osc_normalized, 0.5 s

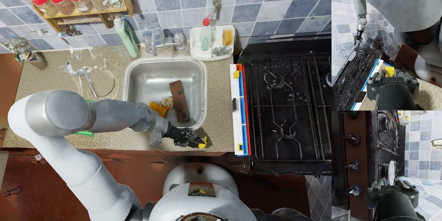R 180 -639 434, 96 0 -29, 29 0 96, 30. L 238 -3 491, -26 -75 -61, -45 65 -61, 29. Camera 148 7 1363, 26 16 -95, 3 -99 -16

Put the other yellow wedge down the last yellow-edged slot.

[0.000, 0.000, 0.000, 0.000, 0.000, 0.000, 0.43, -0.002, -0.377, 0.025, -0.025, 0.413, 0.412, 1.00]
